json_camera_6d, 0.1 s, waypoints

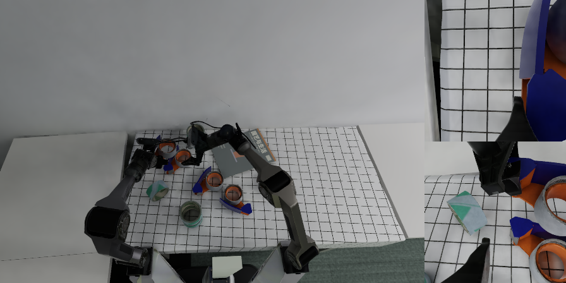R -113 45 995, -81 32 49, -1 -84 54, 98. L -260 86 1032, -10 12 99, 99 9 9, 43. Camera 1066, 0 -52 -85
{"right": {"position": [-0.113, 0.045, 0.995], "rotation": [-0.585, -0.436, -0.684, -0.007, -0.840, 0.542], "gripper": 0.098}, "left": {"position": [-0.260, 0.086, 1.032], "rotation": [0.083, -0.989, 0.126, 0.992, 0.095, 0.086], "gripper": 0.043}}

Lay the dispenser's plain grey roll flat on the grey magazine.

{"right": {"position": [-0.111, 0.041, 0.996], "rotation": [-0.591, -0.441, -0.676, 0.013, -0.842, 0.539], "gripper": 0.098}, "left": {"position": [-0.225, 0.099, 1.000], "rotation": [0.467, -0.876, 0.122, 0.884, 0.460, -0.083], "gripper": 0.000}}
